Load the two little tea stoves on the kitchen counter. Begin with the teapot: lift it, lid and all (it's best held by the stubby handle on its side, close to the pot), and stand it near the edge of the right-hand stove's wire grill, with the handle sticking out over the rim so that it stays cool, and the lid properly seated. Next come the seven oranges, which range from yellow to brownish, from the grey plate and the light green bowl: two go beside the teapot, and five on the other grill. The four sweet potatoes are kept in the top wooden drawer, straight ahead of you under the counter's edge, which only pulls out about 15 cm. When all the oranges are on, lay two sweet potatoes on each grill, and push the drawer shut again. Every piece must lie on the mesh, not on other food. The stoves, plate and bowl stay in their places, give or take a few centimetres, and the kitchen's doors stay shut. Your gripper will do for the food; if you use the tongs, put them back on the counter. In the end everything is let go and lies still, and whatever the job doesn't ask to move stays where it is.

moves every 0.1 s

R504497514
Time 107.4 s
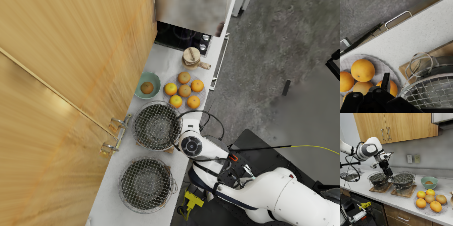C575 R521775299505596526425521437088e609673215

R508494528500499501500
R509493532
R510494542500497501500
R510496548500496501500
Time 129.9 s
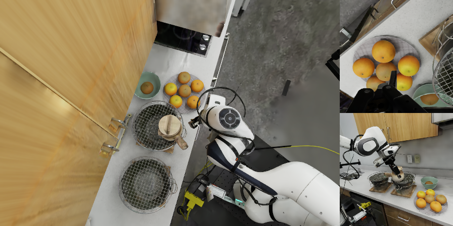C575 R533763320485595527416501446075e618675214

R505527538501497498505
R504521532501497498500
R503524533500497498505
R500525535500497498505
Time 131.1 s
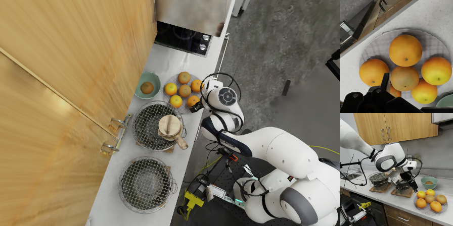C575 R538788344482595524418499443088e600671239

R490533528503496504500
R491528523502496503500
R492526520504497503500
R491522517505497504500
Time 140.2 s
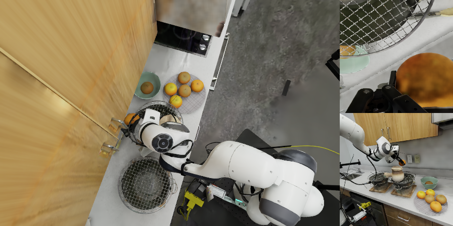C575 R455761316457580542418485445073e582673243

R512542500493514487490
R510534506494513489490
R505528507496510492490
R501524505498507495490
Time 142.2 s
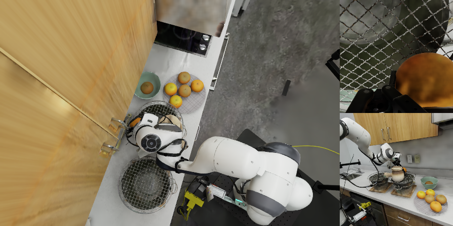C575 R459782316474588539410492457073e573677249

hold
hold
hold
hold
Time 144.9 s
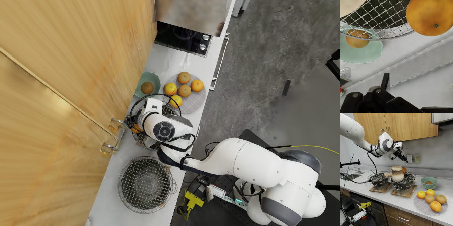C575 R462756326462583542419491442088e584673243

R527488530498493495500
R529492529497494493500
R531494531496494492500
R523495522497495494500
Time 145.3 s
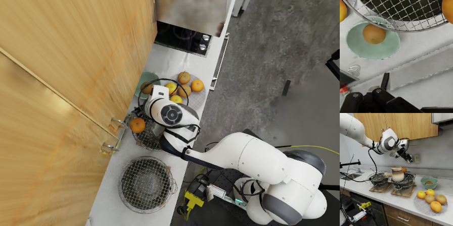C575 R470754335465585539420495440088e585673243

R523499521496494495500
R525504521496493494500
R530508526495492494500
R523506520496493495500
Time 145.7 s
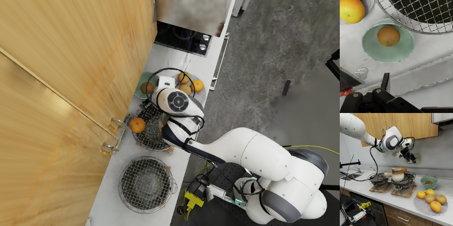C575 R479755343469588536423498437088e586673244

R522509521496492496500
R522513521496491495500
R526517524495490495500
R519514519496492496500
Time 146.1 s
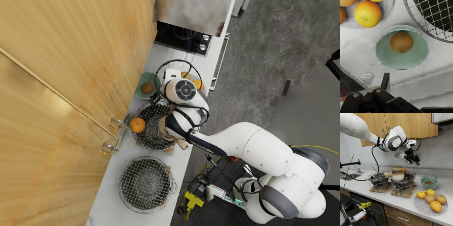C575 R488758350471590532426500432088e587673246

R520516520496491497500
R520518519496490497500
R525521522495489497500
R519516518496492498500
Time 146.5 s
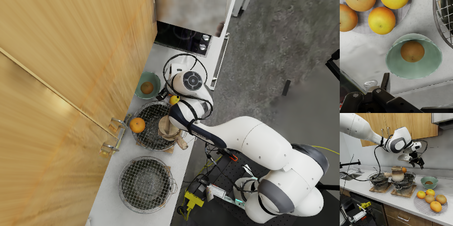C575 R496764356473592528431502428088e586674249

R520517518496491498500
R520519517496490498500
R524522519496489497500
R518517516497491498500
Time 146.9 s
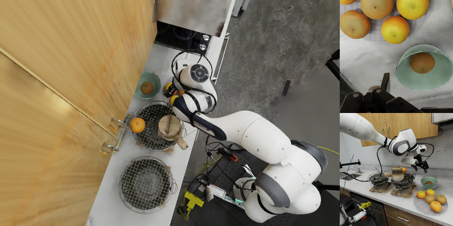C575 R505769362475594524436503423088e585674252

R520519517497490499500
R521520517497489499500
R525524519497488499500
R519518515497491500500
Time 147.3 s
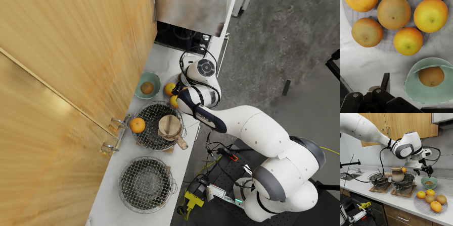C575 R513776366476595521443503418088e584676256

R519519515497491500500
R520521515497490501500
R525524516497488501500
R519519514498490501500
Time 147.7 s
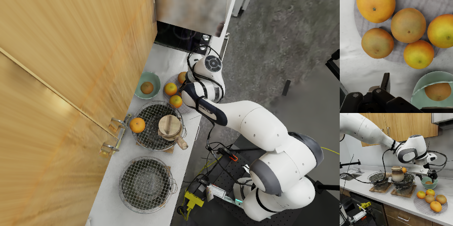C575 R521783370476595518449503414088e584677259

R520521514498490501500
R520522514498489501500
R524525515498488502500
R518520513498491502500
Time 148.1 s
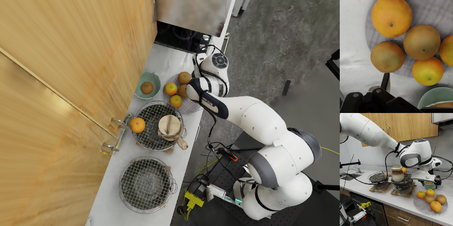C575 R529790374476596515456503410088e584679263

R519522514498491502500
R518523513499490502500
R518524513499489503500
R513519511499492503500
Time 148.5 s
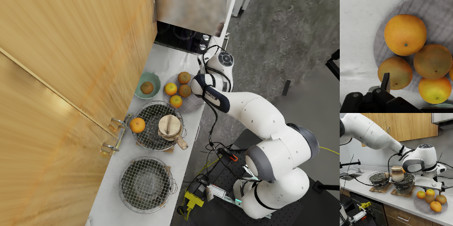C575 R537797377476596512463503407088e584681268

R510517510499493503500
R506515509499494503500
R503514508499494504500
R502513507499494504500
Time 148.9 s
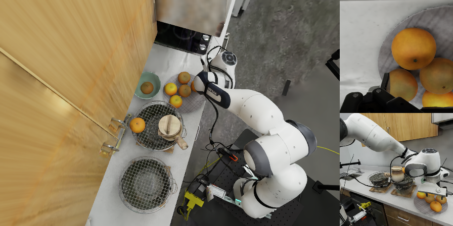C575 R541801378476597510467502406088e584682271

R500509506500495504500
R497508505500496504500
R495507505500497504500
R495507505500497504500
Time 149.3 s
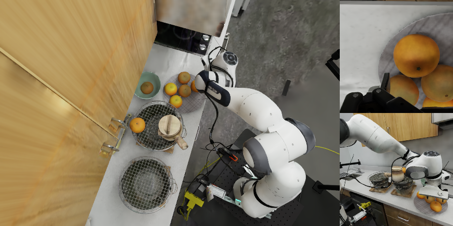C575 R543805379476597509470501405088e583684273

R495508505500497504500
R496509506500497504500
R496507506501498504500
R495505506501498504500
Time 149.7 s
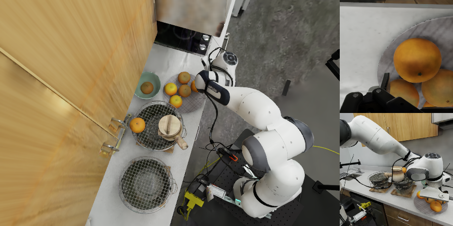C575 R544807379476597508471500404088e583684275

R494502505501498504500
R493500505501498504500
R493499505502499504500
R494499505502499504500
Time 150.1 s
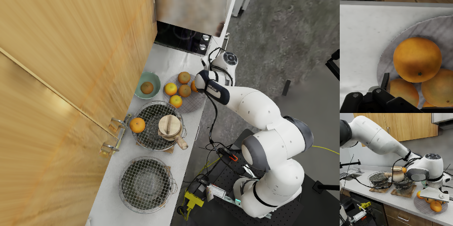C575 R543807379475597508471500404088e583685275

R496500505501499503500
R498501504
R499501503
hold
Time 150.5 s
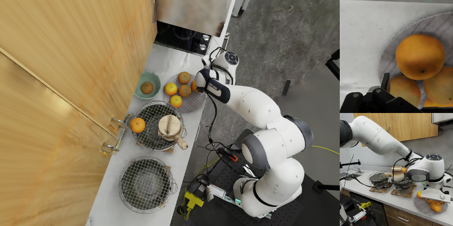C575 R542807380472596508472500404088e583685276

hold
hold
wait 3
R498514500
R496528501500500499500
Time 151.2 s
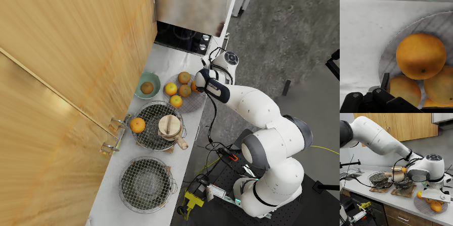C575 R542808381472596508472500404088e583685276

R495536501
R495540501
R496533502
R497526503
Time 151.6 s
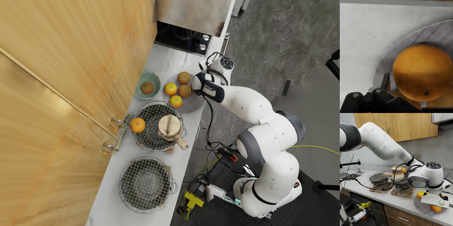C575 R540819380473596508472500404088e581690281

R498517504
R498512504
R498507503
R499503502
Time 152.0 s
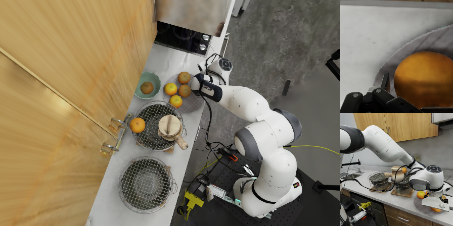C575 R540823381474596508472500404088e580692284

R499501501
hold
hold
hold
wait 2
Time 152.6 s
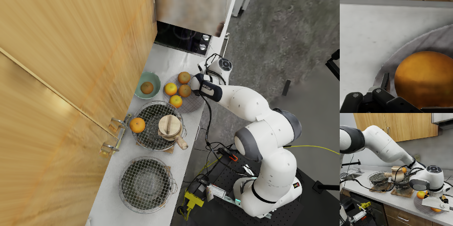C575 R540823381473596508472500404088e580692284

R500500500500500500460
R500500500500500500460
R500500500500500500460
R500500500500500500460
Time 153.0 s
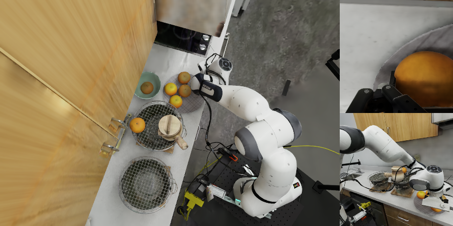C575 R540823381473596508472501404073e580692284

R500501500500500500460
R500501500500500500460
R500501500500500499460
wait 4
R501487499
R502473499
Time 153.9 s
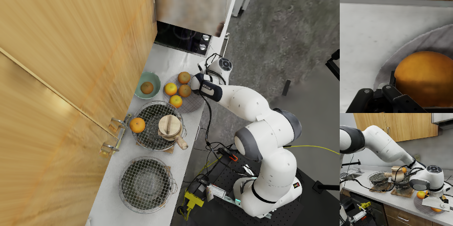C575 R540823381473596508472501404072e580692284

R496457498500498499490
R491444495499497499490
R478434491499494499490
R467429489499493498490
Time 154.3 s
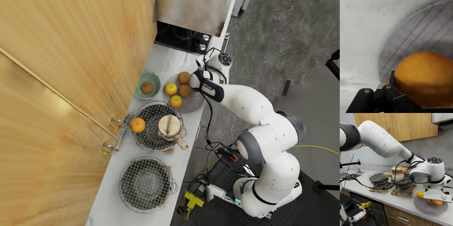C575 R535810383472596510477503403072e581688279

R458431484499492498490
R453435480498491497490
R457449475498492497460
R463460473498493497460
